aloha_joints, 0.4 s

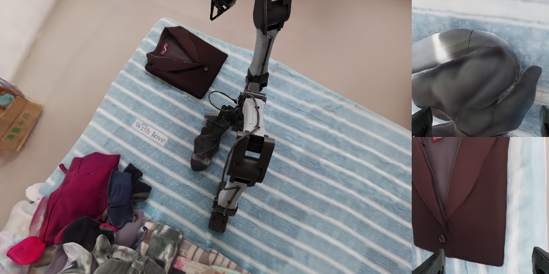R joints -57 105 93 -79 -31 -39, 258 -502 367, 41 31 -86, -22 -88 -42, 69. L joints -87 119 83 -63 -22 10, 83 -74 242, 37 15 -92, -92 18 -34, 84. Camera 99 181 1073, 6 -20 -98, -96 -29 0
[-1.519, 2.073, 1.455, -1.094, -0.386, 0.181, 0.86, -0.989, 1.835, 1.617, -1.383, -0.545, -0.674, 0.70]

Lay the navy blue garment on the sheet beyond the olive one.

[-1.521, 2.091, 1.460, -1.137, -0.399, 0.171, 0.86, -0.989, 1.835, 1.617, -1.383, -0.545, -0.674, 0.71]
